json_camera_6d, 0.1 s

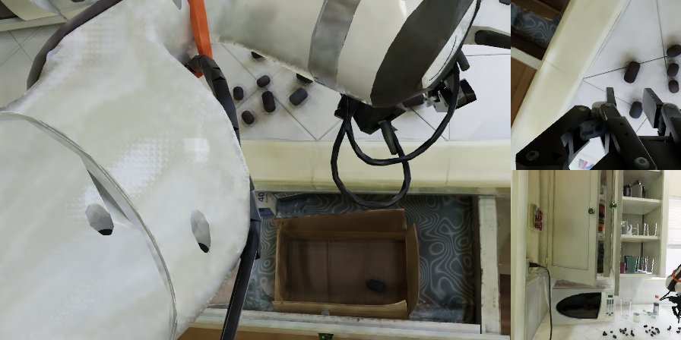R 184 -93 668, 24 28 93, -38 -85 36, 33. Camera 711, -26 -30 -92
{"arm": {"position": [0.184, -0.093, 0.668], "rotation": [-0.893, 0.440, 0.094, -0.383, -0.852, 0.358], "gripper": 0.033}}

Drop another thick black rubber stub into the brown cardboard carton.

{"arm": {"position": [0.225, -0.131, 0.709], "rotation": [-0.952, 0.241, 0.189, -0.163, -0.921, 0.354], "gripper": 0.033}}
